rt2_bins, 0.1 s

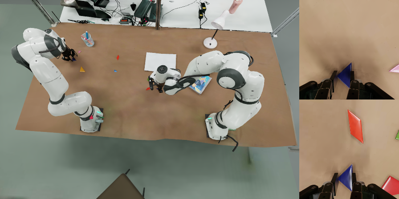R 269 -40 14, 0 0 -100, 98 20 0, 28. L 538 826 13, 0 0 -100, 86 -52 0, 28. Camera -209 18 1172, 31 2 -95, 6 -100 0

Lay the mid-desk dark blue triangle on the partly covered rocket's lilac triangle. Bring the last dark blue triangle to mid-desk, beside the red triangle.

0 128 127 137 128 128 128 254 128 127 136 128 128 128 254
